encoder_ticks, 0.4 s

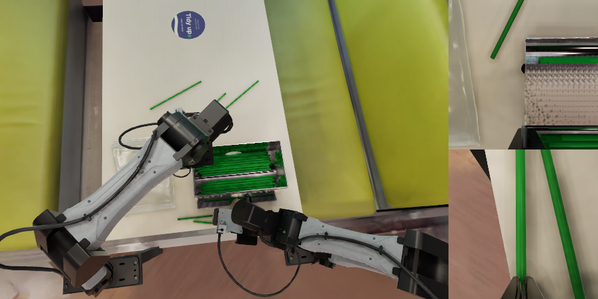R joints 65 73 25 -11 -10 -11, 92 -53 15, 6 52 -85, 98 -19 -4, 4. L joints -48 112 105 -80 -6 -48, 268 34 151, 13 2 -99, 0 -100 -2, 2. Camera 89 4 833, 27 -8 -96, -11 -99 5
2784,2882,2330,1920,1940,1921,4,1497,3320,3247,1141,1980,1500,2

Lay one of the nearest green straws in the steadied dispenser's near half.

2757,2774,2488,1604,1912,1859,0,1503,3316,3224,1156,1990,1504,0
